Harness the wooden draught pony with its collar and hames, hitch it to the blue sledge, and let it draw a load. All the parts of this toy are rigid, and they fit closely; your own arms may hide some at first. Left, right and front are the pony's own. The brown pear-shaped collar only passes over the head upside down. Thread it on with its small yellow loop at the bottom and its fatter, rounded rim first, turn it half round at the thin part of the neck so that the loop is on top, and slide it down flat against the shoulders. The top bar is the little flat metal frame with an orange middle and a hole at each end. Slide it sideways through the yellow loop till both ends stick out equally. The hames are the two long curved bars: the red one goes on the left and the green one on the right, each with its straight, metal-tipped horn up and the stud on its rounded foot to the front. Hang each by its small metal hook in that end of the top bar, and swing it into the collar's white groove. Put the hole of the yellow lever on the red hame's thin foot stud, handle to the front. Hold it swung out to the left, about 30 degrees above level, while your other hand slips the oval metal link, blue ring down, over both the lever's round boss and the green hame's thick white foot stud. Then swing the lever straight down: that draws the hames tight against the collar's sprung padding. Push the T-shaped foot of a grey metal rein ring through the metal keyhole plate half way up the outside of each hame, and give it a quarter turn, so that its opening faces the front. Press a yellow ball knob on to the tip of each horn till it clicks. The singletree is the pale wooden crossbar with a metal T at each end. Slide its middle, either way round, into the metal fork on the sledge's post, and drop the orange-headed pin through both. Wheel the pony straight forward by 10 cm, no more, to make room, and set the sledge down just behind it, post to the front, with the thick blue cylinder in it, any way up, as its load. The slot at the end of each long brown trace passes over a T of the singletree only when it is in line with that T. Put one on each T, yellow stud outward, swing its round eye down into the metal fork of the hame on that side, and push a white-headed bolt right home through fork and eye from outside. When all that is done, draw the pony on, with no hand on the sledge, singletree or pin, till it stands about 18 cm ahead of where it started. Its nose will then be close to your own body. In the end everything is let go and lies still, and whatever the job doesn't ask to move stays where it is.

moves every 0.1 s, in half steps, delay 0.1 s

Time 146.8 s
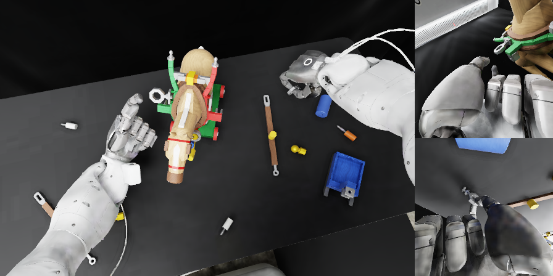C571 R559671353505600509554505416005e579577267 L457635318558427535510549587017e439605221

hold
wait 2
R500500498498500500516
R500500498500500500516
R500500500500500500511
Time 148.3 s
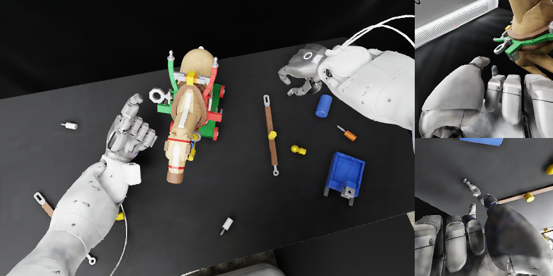C571 R557664353504600507554504416017e579570268 L457635318558427535510549587017e439605221

R501492502
hold
hold
hold
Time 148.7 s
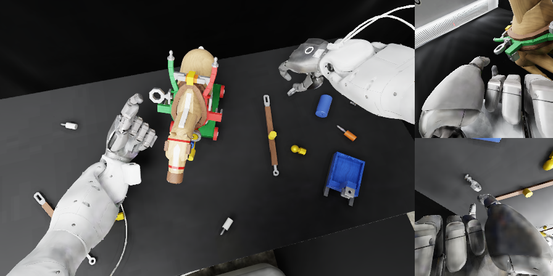C571 R557661354505600508554504416017e577567269 L457635318558427535510549587017e439605221

R489502501505502481500
R475506500510502461500
R470506495515500458500
R478510490517502457500
R485510486517500457500
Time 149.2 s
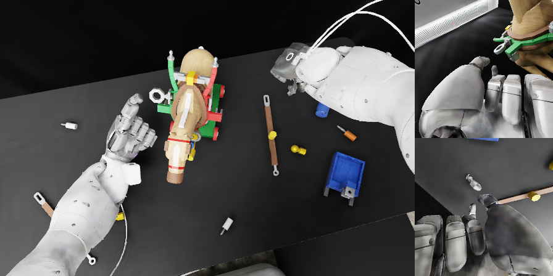C571 R553663353531594516552497415017e567563269 L457635318558427535510549587017e439605221

R488512481519498459500
R498512483520498460500
R502514482520496462500e475520494
R501510488511498480500e498514500
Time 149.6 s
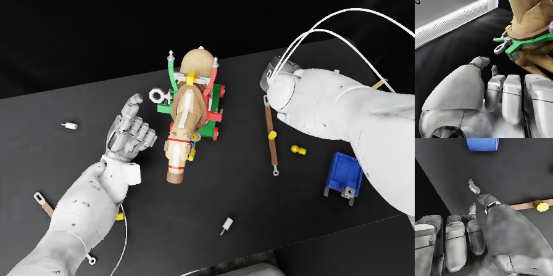C571 R551665349558576529551493414017e556563267 L457635318558427535510549587017e439605221

R503504497
hold
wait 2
R511512505
R522524510498498500500
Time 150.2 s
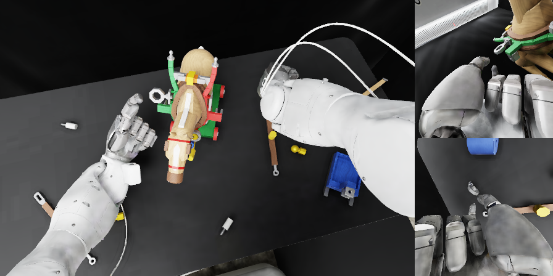C571 R551667349562572531551493414017e556565267 L457635318558427535510549587017e439605221

R523526508
R517522506e526526502
R513518505e526522502
R516516504
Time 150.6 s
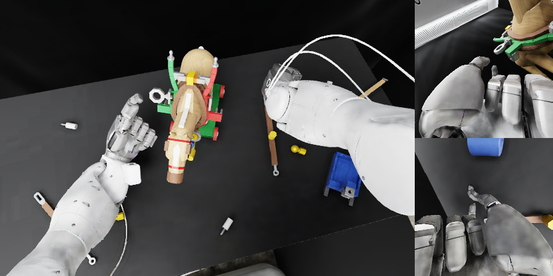C571 R555671351561572532552493415017e559571267 L457635318558427535510549587017e439605221

R506510501500500502482
R502504499500500502482
hold
hold
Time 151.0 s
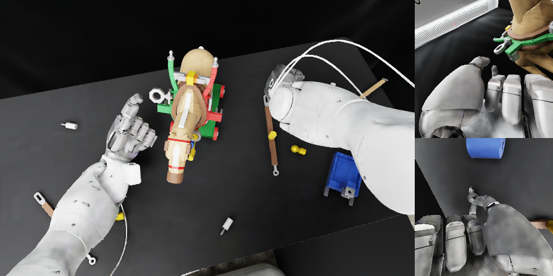C571 R557673351561573531552493415005e561572267 L457635318558427535510549587017e439605221

hold
R498484500
R498466500
R499444504
R501436504
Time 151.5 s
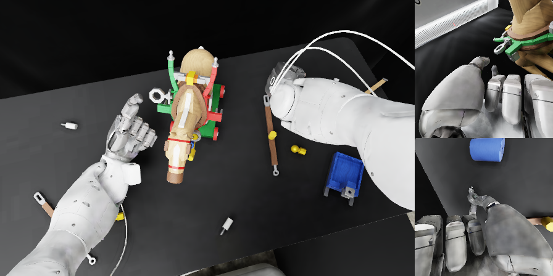C571 R557668350561573531552493415005e562568268 L457635318558427535510549587017e439605221

R500458506e517464504
R501488502e516494502
hold
hold
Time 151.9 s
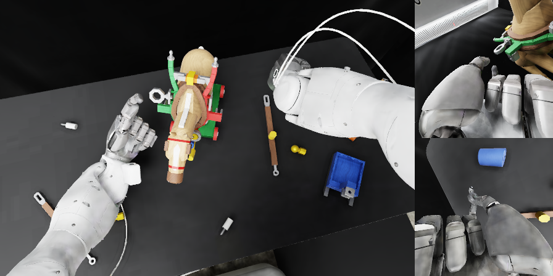C571 R557662351561573531552493415005e564561269 L457635318558427535510549587017e439605221

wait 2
R492494490496518516497
R486490480494536533497
R487486478495540538497
R485484478493542537497
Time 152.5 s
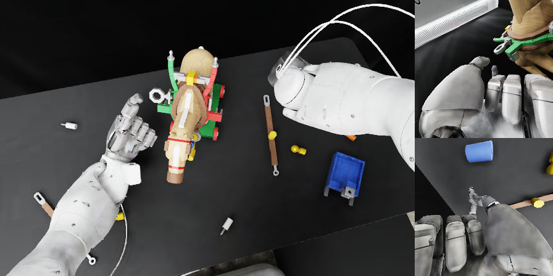C571 R555660348552583519537497407005e568558269 L457635318558427535510549587017e439605221

R485482478491542537497
R485484478491542537497
R483484477491542537497
R483482477491542535497
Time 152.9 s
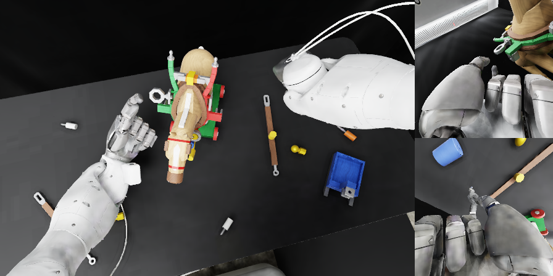C571 R554657343529596499506497400005e576554269 L457635318558427535510549587017e439605221

R483482479491542537497
R483482479491542537497
R483480479489542536497e522480495
R481480479487542536497e516476494
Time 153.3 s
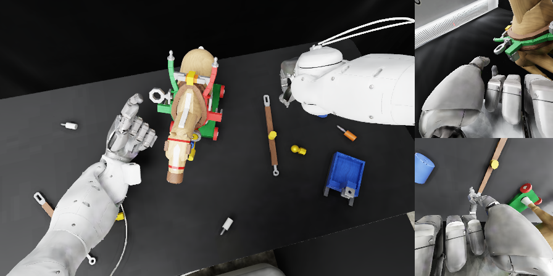C571 R551654338499599486476487404005e585552268 L457635318558427535510549587017e439605221

R476478482487542534497
R480478481487542534497
R480478481487542534497
R480478482485542535497e518484492
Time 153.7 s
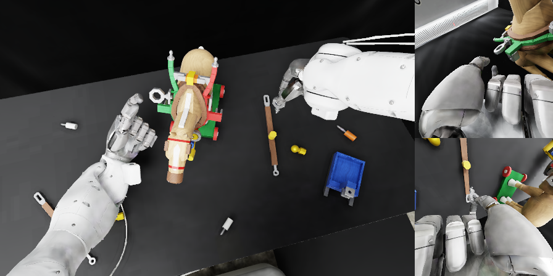C571 R548650332468593482453468418005e590549266 L457635318558427535510549587017e439605221

R480478482483542535497e512480493
R477474486483540533497
R477476484483542533497
R479476484481542532497
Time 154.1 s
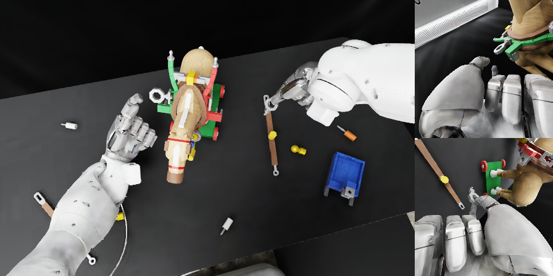C571 R543647327439578486442444441005e595547264 L457635318558427535510549587017e439605221

R479476484480542532497e515488491
R477478484480542532497e510486492
R472472487480540532497
R476476488478540531497
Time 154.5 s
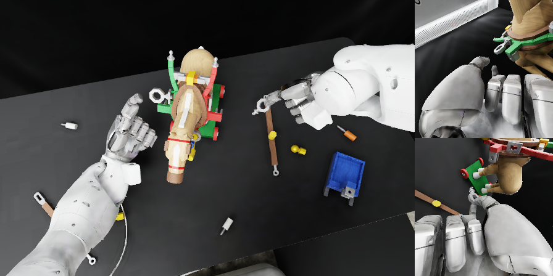C571 R537643321419559498444422470005e601547262 L457635318558427535510549587017e439605221

R477478486474540531497
R477478486473538532497e517500492
R475478485473538532497e512500493
R472474487472538530497
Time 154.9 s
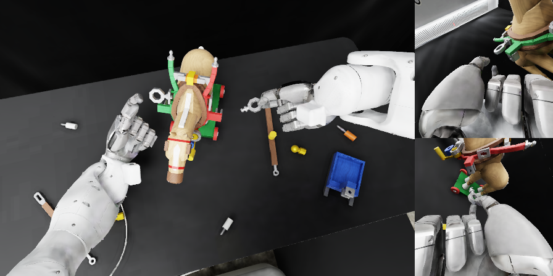C571 R531638316409538514461408502005e606549260 L457635318558427535510549587017e439605221

R473480485470538528497
R471484484468536527497
R469486484466536527497
R469488484466536527497
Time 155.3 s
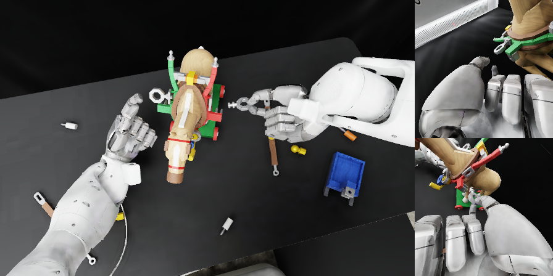C571 R522633312409524533487406532005e610552259 L457635318558427535510549587017e439605221

R473494485470528521497
R479498486473522516497
R489498493486512507497
hold
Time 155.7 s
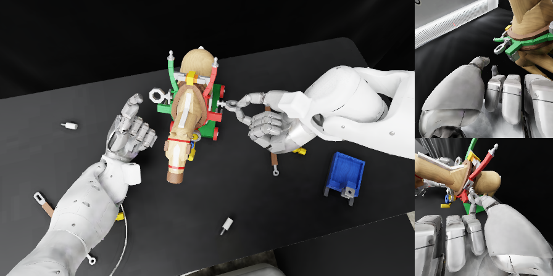C571 R516631308413519546509415551005e611556258 L457635318558427535510549587017e439605221

hold
hold
R498502500
R494500500502500499497
R494500500
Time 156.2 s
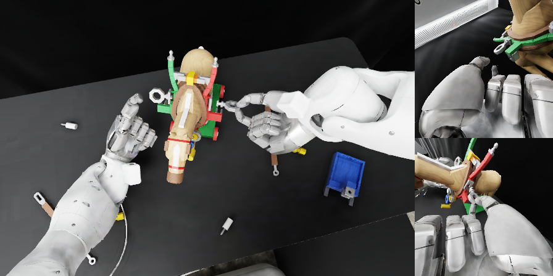C571 R515631308414519547509415551005e611557258 L457635318558427535510549587017e439605221

R494500500502500499497
R492500500
R492502500502500499497
R496502499
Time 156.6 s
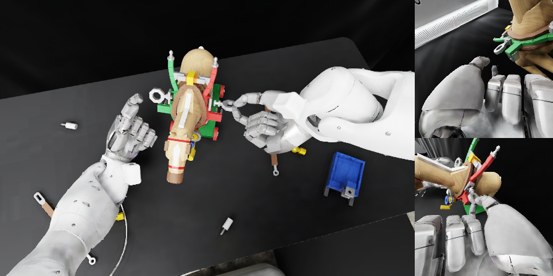C571 R514631308414519547508414550005e610557259 L457635318558427535510549587017e439605221

hold
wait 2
R498500501
R494502500
R492502500502498500497
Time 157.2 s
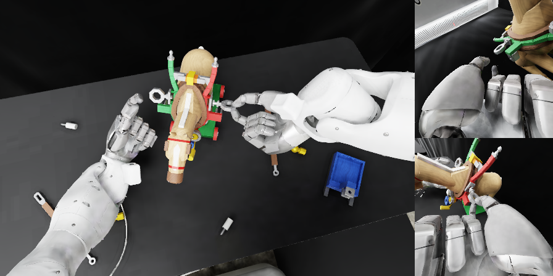C571 R513631308414519547508413549005e609557259 L457635318558427535510549587017e439605221

R494500500
R494500500
R492500500
R492500500
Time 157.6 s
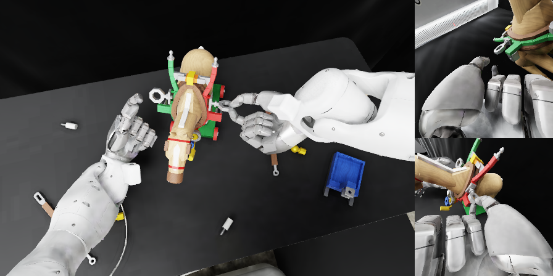C571 R512631308414519547507413549005e608557260 L457635318558427535510549587017e439605221

R493500502
R493500502
R496500501
hold
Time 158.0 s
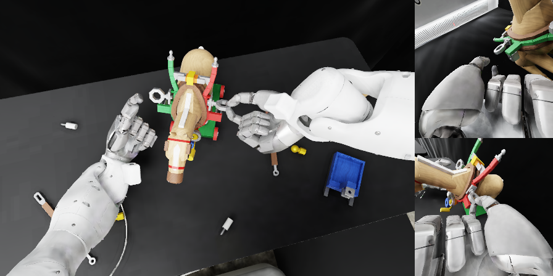C571 R511631309414519547507413549005e607557260 L457635318558427535510549587017e439605221

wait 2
R498500500515502498497
R498500500528502495497
R502500500533500494497
R502500500534500494497
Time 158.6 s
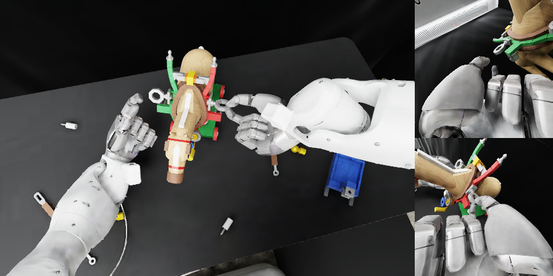C571 R510631309414514550505407536005e608558260 L457635318558427535510549587017e439605221

R502500500533500494497
R502500500533500494497
R500500500534500494497
R500500500533500494497
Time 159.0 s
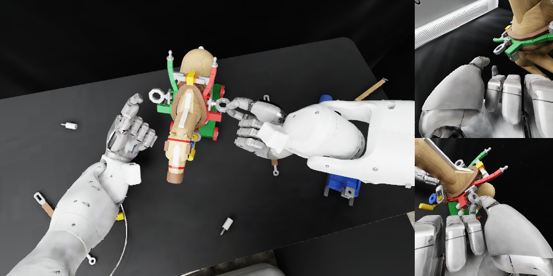C571 R511632310415505552501401511005e608559260 L457635318558427535510549587017e439605221

R500500500533500494497
R500500500534500494497
R500500500534500494497
R500500500533500494497
